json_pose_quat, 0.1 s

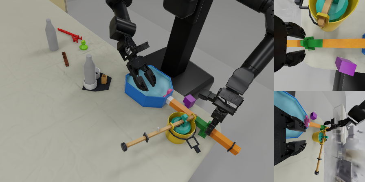R 405 259 160, -7 82 -57, 100 9 0, 38. L 254 587 42, -2 5 -100, -99 -12 1, 51. Camera 989 687 865, -52 -46 -72, -75 65 13
{"right": {"position": [0.405, 0.259, 0.160], "rotation": [0.341, -0.598, -0.655, -0.312], "gripper": 0.038}, "left": {"position": [0.254, 0.587, 0.042], "rotation": [0.012, -0.749, 0.662, 0.024], "gripper": 0.051}}

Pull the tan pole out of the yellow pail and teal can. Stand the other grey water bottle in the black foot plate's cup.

{"right": {"position": [0.404, 0.259, 0.160], "gripper": 0.039}, "left": {"position": [0.259, 0.586, 0.080], "rotation": [0.016, -0.750, 0.661, 0.018], "gripper": 0.052}}
